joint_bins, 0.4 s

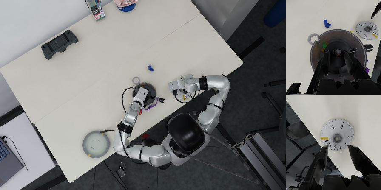R joints -72 -74 63 -31 39 84 46, 219 -193 64, -1 0 -100, 91 -41 0, 47. L joints -63 51 -46 -15 -66 57 -6, 303 15 92, 33 -63 -71, -88 -48 1, 33. Camera 76 163 1440, 17 -10 -98, -56 -83 -1

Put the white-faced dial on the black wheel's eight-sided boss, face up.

135 131 127 131 127 126 122 145 128 128 128 128 128 128 128 102
